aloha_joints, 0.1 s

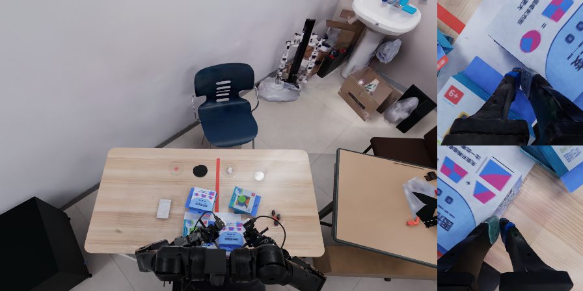R joints -20 53 -34 109 34 -6 -25, 173 -122 83, 43 37 -82, 58 -81 -7, 0. L joints -12 -37 69 107 -25 12 45, 178 15 79, 31 -41 -86, -81 -59 -1, 0. Camera -87 3 1370, 50 1 -86, 1 -100 0
[-0.217, -0.641, 1.202, 1.866, -0.440, 0.206, 0.786, 0.00, -0.355, 0.919, -0.593, 1.901, 0.594, -0.106, -0.438, 0.00]

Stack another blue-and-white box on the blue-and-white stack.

[-0.208, -0.696, 1.189, 1.874, -0.474, 0.160, 0.718, 0.00, -0.380, 0.971, -0.568, 1.885, 0.644, -0.046, -0.368, 0.00]
